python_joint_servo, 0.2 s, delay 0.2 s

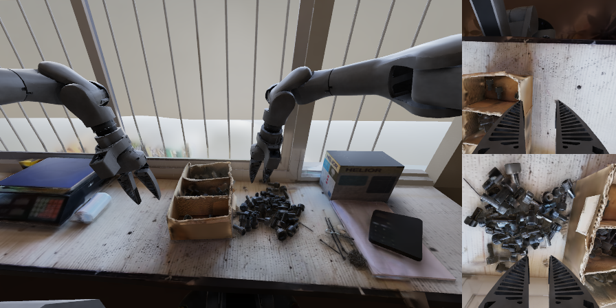R joints 19 -27 -114 -67 -16 48 50, 370 -89 125, 21 10 -97, -5 99 10, 39. L joints -22 59 112 -70 18 -79 -47, 245 296 154, 0 -24 -97, 0 97 -24, 62. Base. Camera -238 26 565, 88 -1 -47, -2 -100 -2
right.servo_j([0.324, -0.464, -1.994, -1.170, -0.282, 0.834, 0.877])
right.gripper.move(0.039)
left.servo_j([-0.381, 1.030, 1.960, -1.228, 0.321, -1.386, -0.812])
left.gripper.move(0.062)
base.move(0.000, 0.000, 0.000)

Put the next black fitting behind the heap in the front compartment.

right.servo_j([0.267, -0.526, -1.978, -1.073, -0.630, 0.970, 0.670])
right.gripper.move(0.034)
left.gripper.move(0.063)
